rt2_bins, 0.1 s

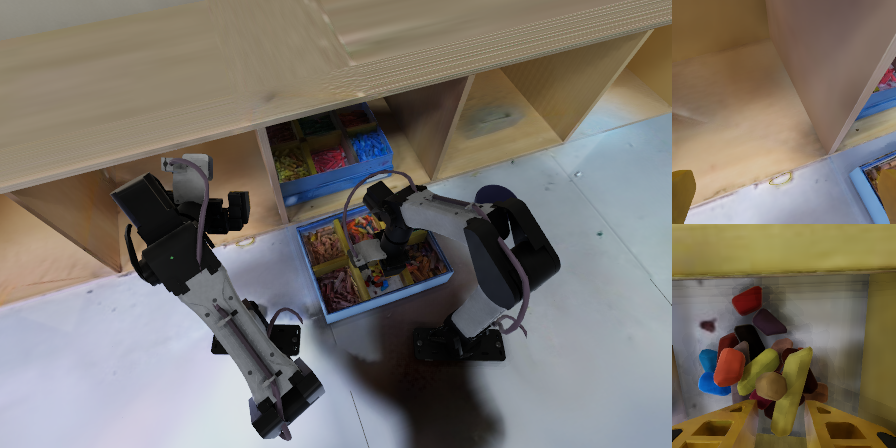R 179 -67 41, -15 12 -98, 93 34 -10, 22. L 192 279 320, 84 2 -55, 2 -100 -2, 94. Camera -177 30 872, 49 3 -87, 3 -100 -2

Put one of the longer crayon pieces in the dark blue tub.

0 128 128 128 126 127 130 194 128 128 128 128 128 128 0
